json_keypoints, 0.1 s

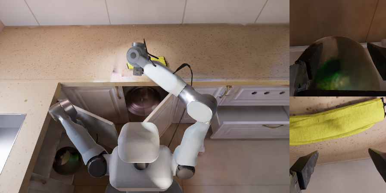R 582 9 797, 71 0 -70, 8 99 8, 76. L 137 469 125, -14 30 -94, -99 -6 13, 66. Camera -189 -35 1532, 55 2 -83, 0 -100 -2
{"right": {"points": [496.8, 9.4, 881.5, 578.0, -39.0, 793.3, 585.8, 56.8, 800.6]}, "left": {"points": [153.8, 433.2, 238.2, 94.3, 466.9, 130.6, 179.2, 472.0, 119.5]}}

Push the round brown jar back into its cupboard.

{"right": {"points": [496.8, 9.4, 881.6, 578.0, -38.5, 793.4, 585.7, 56.4, 800.6]}, "left": {"points": [154.5, 438.8, 237.3, 95.8, 472.2, 129.5, 179.6, 477.3, 118.7]}}
